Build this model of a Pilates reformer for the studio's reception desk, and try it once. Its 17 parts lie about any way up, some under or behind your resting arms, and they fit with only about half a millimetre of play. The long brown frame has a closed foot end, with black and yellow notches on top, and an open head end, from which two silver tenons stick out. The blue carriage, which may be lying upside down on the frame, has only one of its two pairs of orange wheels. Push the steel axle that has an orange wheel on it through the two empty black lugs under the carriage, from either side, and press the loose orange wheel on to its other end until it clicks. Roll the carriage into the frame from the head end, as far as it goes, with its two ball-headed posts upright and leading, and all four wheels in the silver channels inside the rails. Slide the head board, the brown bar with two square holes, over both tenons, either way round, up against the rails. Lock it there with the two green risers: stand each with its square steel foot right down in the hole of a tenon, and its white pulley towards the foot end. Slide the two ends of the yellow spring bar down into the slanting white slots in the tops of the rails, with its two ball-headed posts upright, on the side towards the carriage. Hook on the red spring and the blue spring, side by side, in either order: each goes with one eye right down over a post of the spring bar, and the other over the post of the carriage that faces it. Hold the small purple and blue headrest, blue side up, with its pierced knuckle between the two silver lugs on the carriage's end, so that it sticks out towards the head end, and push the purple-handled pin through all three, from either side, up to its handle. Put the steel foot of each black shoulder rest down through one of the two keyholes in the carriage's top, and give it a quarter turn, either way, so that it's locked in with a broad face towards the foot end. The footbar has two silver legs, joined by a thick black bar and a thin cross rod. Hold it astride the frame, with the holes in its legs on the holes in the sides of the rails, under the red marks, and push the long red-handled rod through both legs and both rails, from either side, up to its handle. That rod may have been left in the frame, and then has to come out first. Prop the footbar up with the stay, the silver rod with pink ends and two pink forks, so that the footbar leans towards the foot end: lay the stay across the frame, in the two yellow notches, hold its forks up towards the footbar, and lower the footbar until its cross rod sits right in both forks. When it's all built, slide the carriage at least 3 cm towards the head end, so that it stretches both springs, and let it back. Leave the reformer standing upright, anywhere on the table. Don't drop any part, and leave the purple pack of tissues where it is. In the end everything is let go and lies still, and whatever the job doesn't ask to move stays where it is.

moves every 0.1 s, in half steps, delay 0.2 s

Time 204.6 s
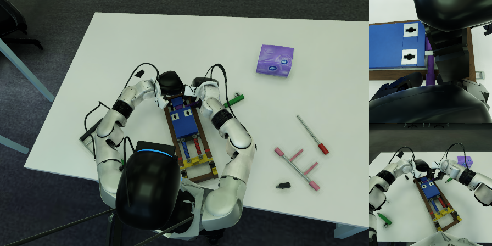C562 R479712375452585477474511596020e513677320 L469710373515597483597490523048e419677333

R500502500500500500505
R500500500500500500505
R511480506500500500505 L495484493
R525460512500498500505 L491470483
R537412513517484495514 L502460457496500499540
R543378510535468491514 L519458431489500498540
R537376493550452484512 L532470423487500498536
